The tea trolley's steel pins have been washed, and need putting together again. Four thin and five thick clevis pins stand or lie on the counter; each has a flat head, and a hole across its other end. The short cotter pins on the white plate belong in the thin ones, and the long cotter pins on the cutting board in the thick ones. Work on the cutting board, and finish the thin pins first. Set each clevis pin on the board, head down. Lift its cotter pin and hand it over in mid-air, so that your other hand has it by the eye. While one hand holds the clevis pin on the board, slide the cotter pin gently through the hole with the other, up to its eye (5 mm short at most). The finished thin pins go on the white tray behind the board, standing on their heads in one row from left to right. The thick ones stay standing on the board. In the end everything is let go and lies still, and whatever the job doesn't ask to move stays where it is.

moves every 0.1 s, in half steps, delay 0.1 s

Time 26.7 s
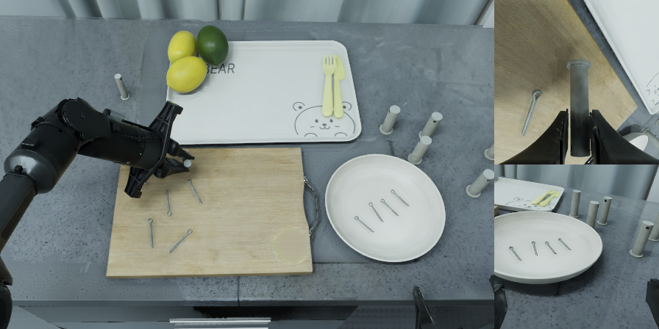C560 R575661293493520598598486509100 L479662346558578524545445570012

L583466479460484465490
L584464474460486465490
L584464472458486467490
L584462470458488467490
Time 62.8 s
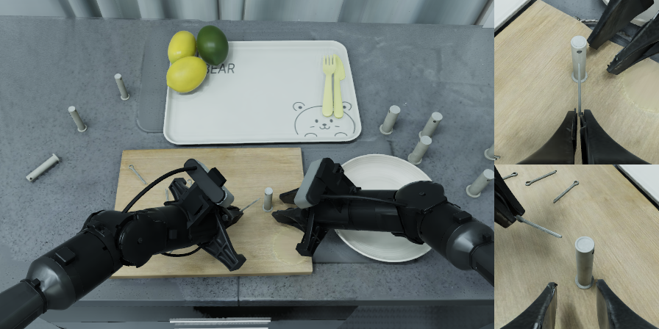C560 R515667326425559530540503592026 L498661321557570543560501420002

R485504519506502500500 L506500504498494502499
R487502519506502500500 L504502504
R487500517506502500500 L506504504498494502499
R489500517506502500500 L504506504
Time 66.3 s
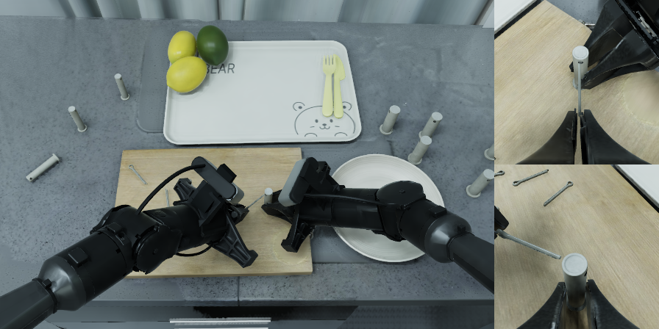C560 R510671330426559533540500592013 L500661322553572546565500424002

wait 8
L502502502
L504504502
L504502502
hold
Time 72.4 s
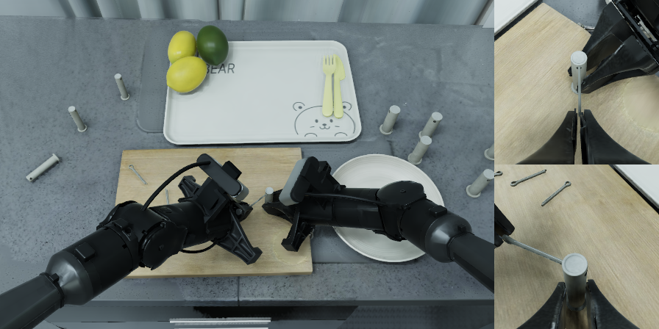C560 R511671330426558533541500591013 L502661323552572545565500424002

hold
hold
L504500504
L509500507
L509500507
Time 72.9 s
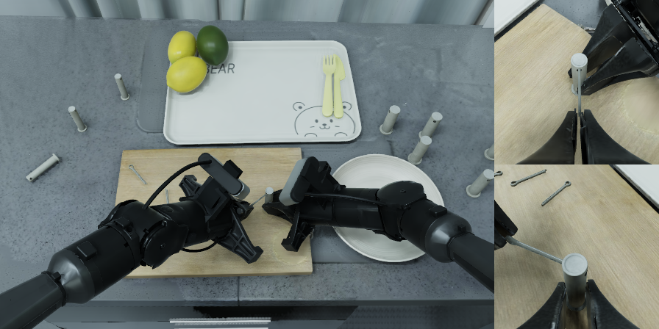C560 R511671330426558533541500591013 L502661323552572545565500424002

L509500509
L511500511
L509500509
L509500509
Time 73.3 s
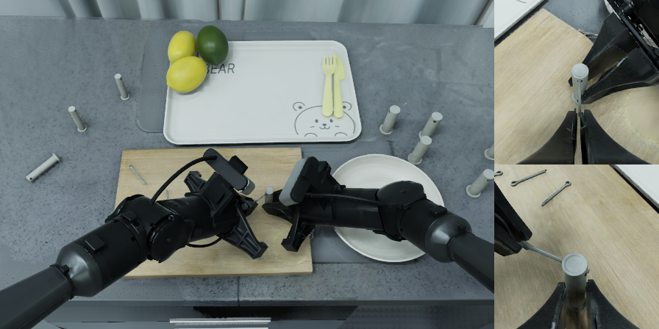C560 R511671330426558533541500591013 L504661325552572545565500424002

L511500509
L509500509
L509500509
L511500509
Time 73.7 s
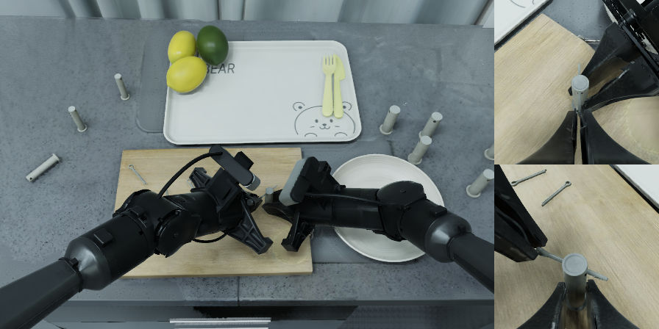C560 R511671330426558533541500591013 L506661326553572545565500424002

L507500508
L506500506
L504500506
L506498506
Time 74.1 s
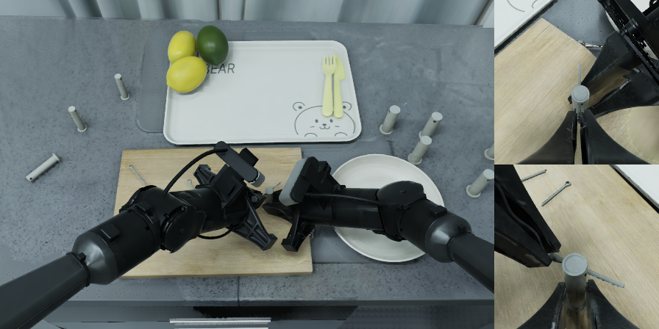C560 R511671330426558533541500591013 L507661328553572545565500424002

L506498506
L504498504
L502498504
hold
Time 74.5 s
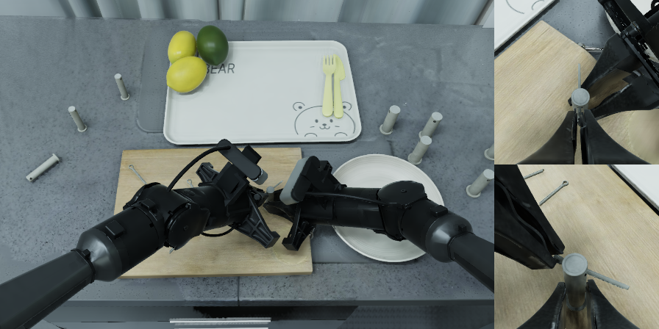C560 R511671331426558533541500591013 L508661328552573545565500424002

hold
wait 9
L502498500502500500514
L502498500502500500511
L500500500500500500507
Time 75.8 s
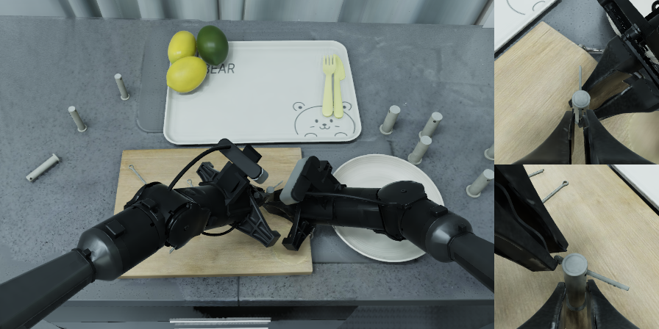C560 R511671331426558533541500591013 L508660329552572546565500424008

L498508494
L495510492
L495510492
L481504479
L464498466
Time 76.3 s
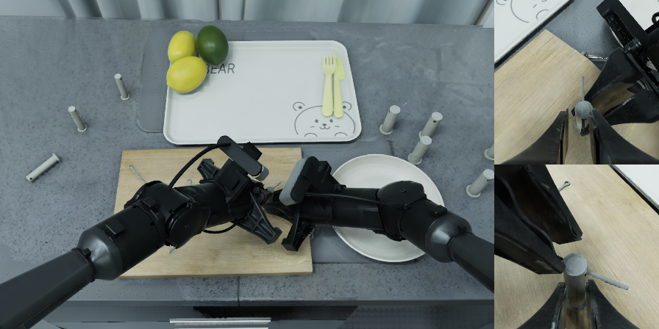C560 R511671330426558533541500591013 L509660329553571547566501425012

R491478519 L450492465
R484454537 L442488472496500504500
R479438549500506500490 L443488482496498504500
R472438568502508504490 L435492488494496506500
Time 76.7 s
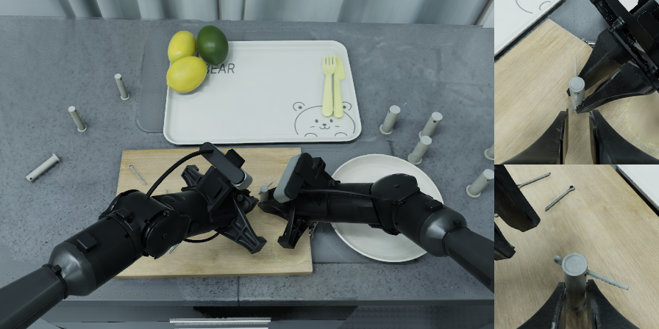C560 R508669332426560531538500592013 L502657325553571547565501424012

R469448580502510504490 L427498493494496506500
R468458588504510504490 L424500495492496507500
R466464592504512504490 L423502493492496505500
R464464595506512504490 L425502489492498505500
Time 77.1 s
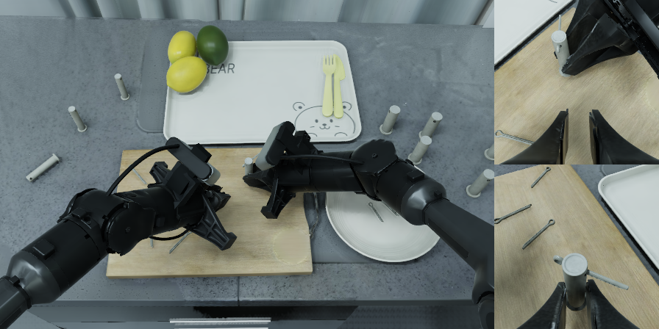C560 R502665342426560530538501592013 L491654326550572548568502427012

R464464597506514504490 L429504487492498503500
R466466598508514505490 L437504484492500501500
R467466600508514505490 L445504484492500501500
R470464598510514505490 L453506481492502499500
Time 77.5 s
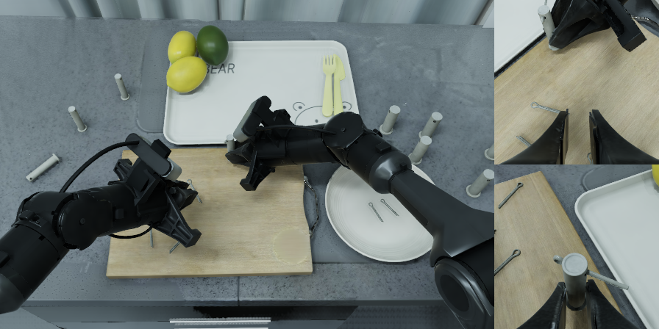C560 R495667354427561530539502592013 L480651326549572550570503428012

R470466598511516507490 L455506479492502497500
R472464594513516507490 L458504477492502495500
R483456575515516509490 L472508478492504497500
R487454569515514509490 L478506477492504495500
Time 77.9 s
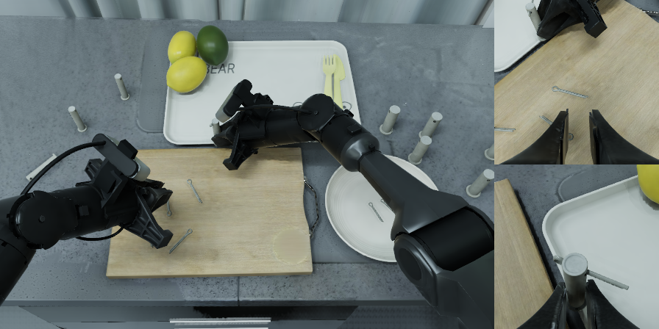C560 R488671365427562530540504591013 L471649325549570552570503429012

R490460565514514507490 L483508479492504495500
R494462559514514507490 L487510479491504493500
R496454554515514509490 L491510481491506493500
R499456550515514509490 L495510480491506493500
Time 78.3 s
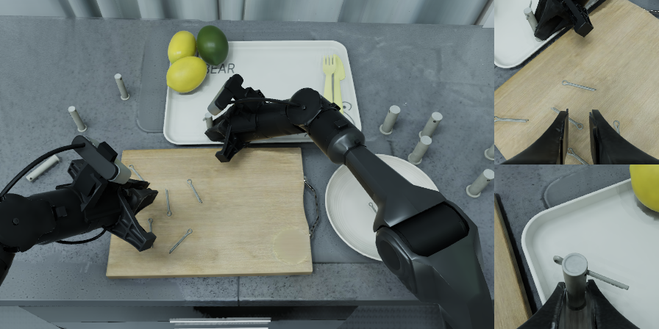C560 R485674370427562529540504592013 L467647324550569553570505429012

R501460548514514507490 L497510480491506493500
R505464544513514507490 L501510480491504493500
R505470540512514505490 L501512482491504491500
R506474538512514505490 L503512482489504491500
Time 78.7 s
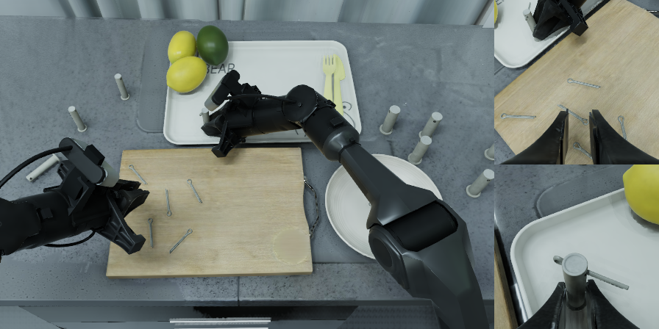C560 R484674373426561530540503592013 L464645323550567555570506429012

R508480536510514505490 L503510482489506491500
R510486535510514505490 L505508482491506491500
R510484533510514505490 L507512482489506491500
R510484533510514505490 L511514483489506491500
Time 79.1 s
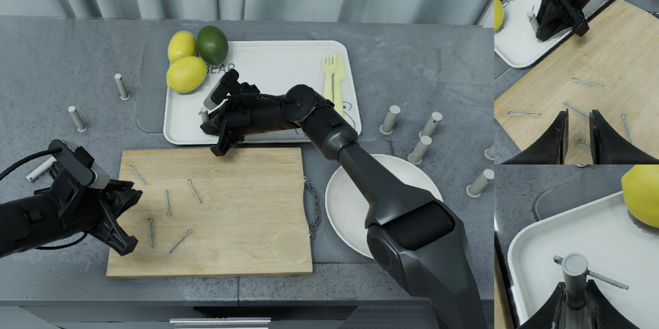C560 R483674373426560530540503592013 L462644323551565557570507429012

R512484533510514503490 L515518485487506491500
R512484531508514503490 L515518485485506491500
R512484531508516503490 L515518487485504491500
R512484531508516503490 L515518487485504491500
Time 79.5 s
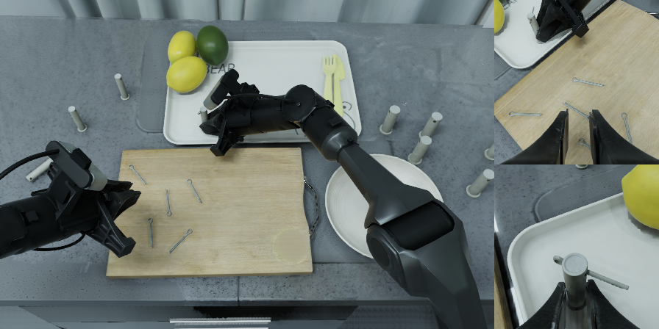C560 R483674373426560531540503592013 L462644322551565556570507428012

R512484531508514503490 L513516489487504493500
R512484531510514503490 L510514493492502497500
R512484531508514503490 L504508498
R512484531508514503490 L502504500
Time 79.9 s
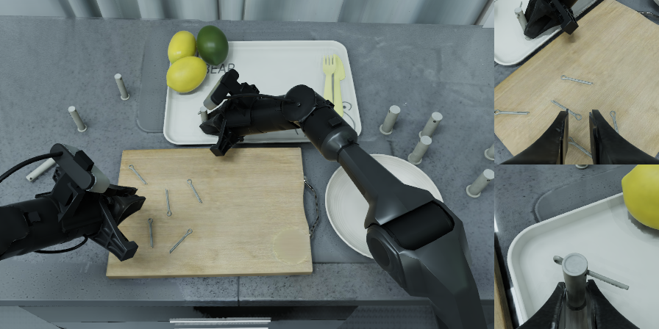C560 R483674373426560531540503592013 L463646321554566553569502427012

R512484531508516503490
R514484531508516503490
R512484531508514503490
R512484531508514503490
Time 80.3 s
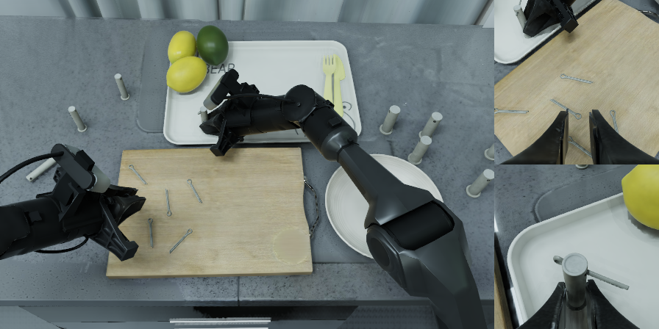C560 R483674373426559531540503592013 L463646321554566552569502427012

R512484523508514503490
R507486516508512501490
R504486504506508502490
R504486502506506502490
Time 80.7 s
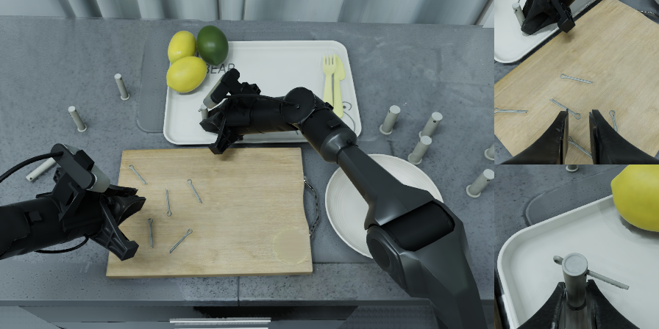C560 R483674375427558535544502590013 L463646321554566552569501428012

R502488496
R499486490
R497486490
R497486492
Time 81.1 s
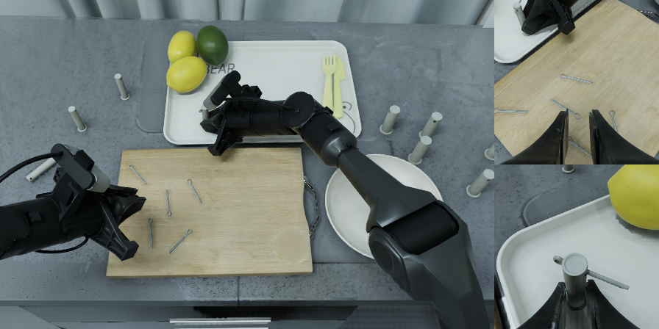C560 R483674375427557538547501588013 L463646321554566552569501428012

R498488494
R498486494
R498486494
R498486494
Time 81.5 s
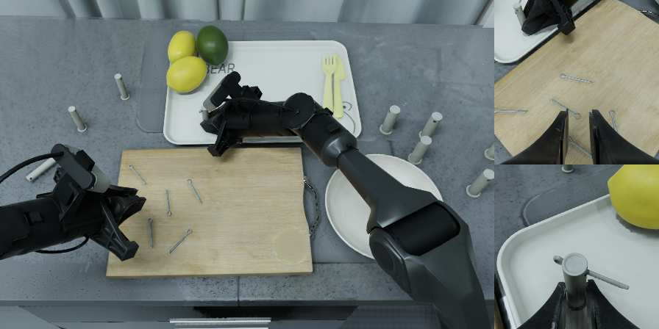C560 R483674374428557538547501588013 L463646321554566552569501428012

R498488494
R498488496
R498488498
R498490500
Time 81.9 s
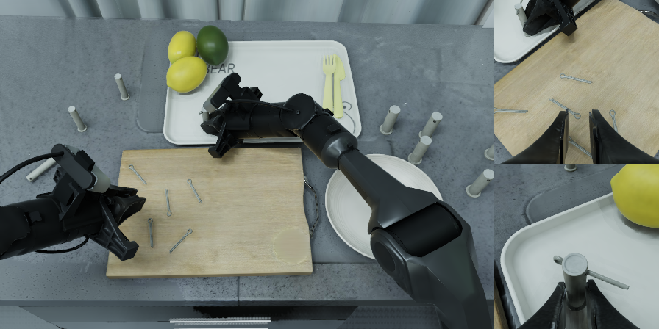C560 R483674374428558538546500589013 L463646321554566552569501428012

R500490502
R500490502
R498490502
R498492502
R500492502
R500492502
R498492502
R498492500
R500494502
R500494502
R500494502
R498494500
R498494500
R500494500
R500494502
R502496502
R502496504
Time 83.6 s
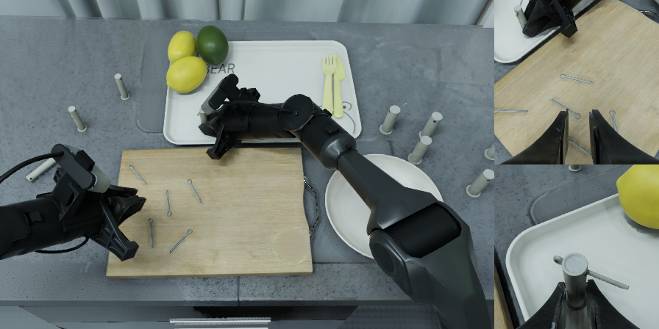C560 R483674373427558537545500589013 L463646321554566552569501428012

R502496504
R502498504
R502500504
R502502504
R502504504
R502508504
R502508504
R502508504
R502510504
R504510504
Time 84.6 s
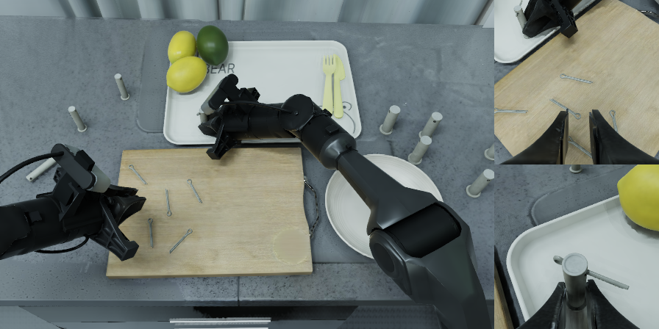C560 R482674373427558537545499589013 L463646321554566552569501428012

R504510504
R504510504
R504506504
R500500500
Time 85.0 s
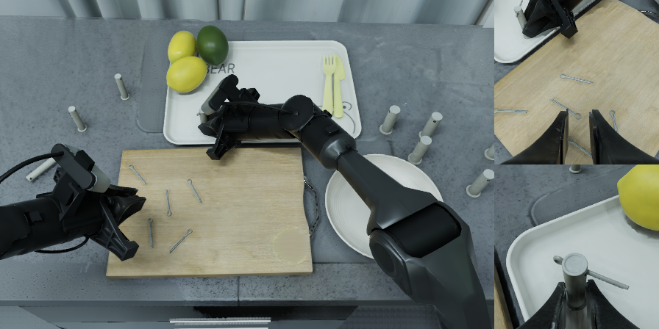C560 R482674373427557537545500589013 L463646321554566552569501428012

hold
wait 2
R500500500500500500520
R500500500500500500520
R500500500500500500516
